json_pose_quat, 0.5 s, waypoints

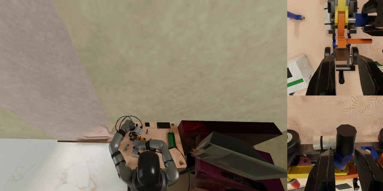R 265 70 60, 26 -9 -96, 38 93 1, 23. L 324 102 143, -14 -32 -94, -92 39 0, 23. Camera -55 50 1145, 64 0 -77, 2 -100 2
{"right": {"position": [0.265, 0.070, 0.060], "rotation": [0.137, 0.192, 0.972, -0.020], "gripper": 0.023}, "left": {"position": [0.324, 0.102, 0.143], "rotation": [0.150, 0.543, -0.820, 0.098], "gripper": 0.023}}

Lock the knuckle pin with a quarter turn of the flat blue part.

{"right": {"position": [0.263, 0.068, 0.059], "rotation": [0.165, 0.209, 0.951, 0.155], "gripper": 0.017}, "left": {"gripper": 0.024}}
